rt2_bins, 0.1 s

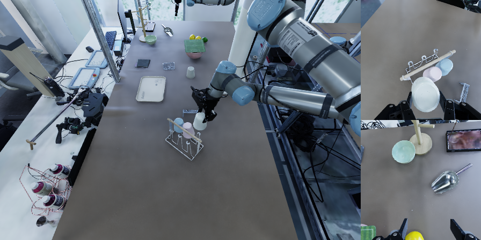R 496 -766 245, 15 7 -99, -3 -100 -7, 88. L 285 582 277, 25 12 -96, 43 -90 0, 61. Camera 376 1125 1004, 3 -58 -81, -100 -4 -1

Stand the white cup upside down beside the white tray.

0 128 128 128 128 128 128 0 131 117 139 128 128 128 195
